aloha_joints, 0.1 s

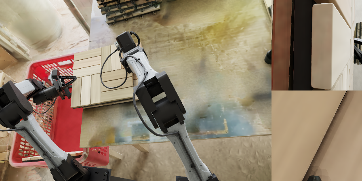R joints 31 137 109 -29 -2 -7, 501 81 43, 44 31 -84, 62 -78 4, 0. L joints 40 139 88 -55 73 21, 401 358 37, 56 -78 -27, 8 -28 96, 74. Camera -4 -213 857, 39 29 -88, 12 -96 -26
[0.704, 2.420, 1.544, -0.962, 1.282, 0.375, 0.75, 0.548, 2.398, 1.901, -0.503, -0.038, -0.130, 0.00]

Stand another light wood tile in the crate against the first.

[0.704, 2.420, 1.544, -0.958, 1.282, 0.374, 0.75, 0.570, 2.408, 1.928, -0.486, -0.080, -0.139, 0.00]
